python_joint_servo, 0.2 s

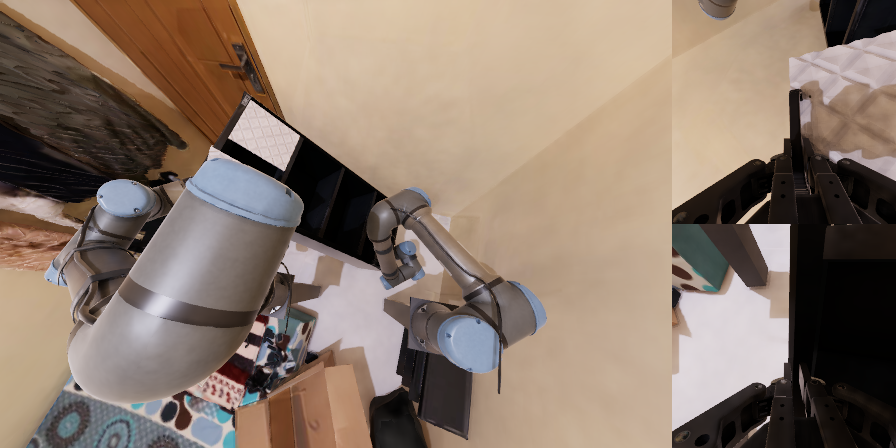R joints -54 -195 -110 42 121 -54, 247 -113 372, -22 48 -85, 97 7 -22, 11. L joints -10 -67 -133 -117 38 269, 367 393 1088, 71 -58 -41, 11 66 -74, 13. Camera 71 -20 1598, 31 15 -94, 18 -98 -10
right.servo_j([-0.936, -3.408, -1.923, 0.738, 2.118, -0.937])
right.gripper.move(0.011)
left.servo_j([-0.173, -1.177, -2.327, -2.040, 0.656, 4.687])
left.gripper.move(0.013)

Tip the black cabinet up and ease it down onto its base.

right.servo_j([-0.942, -3.407, -1.926, 0.736, 2.119, -0.946])
right.gripper.move(0.010)
left.servo_j([-0.189, -1.119, -2.341, -2.044, 0.651, 4.650])
left.gripper.move(0.000)
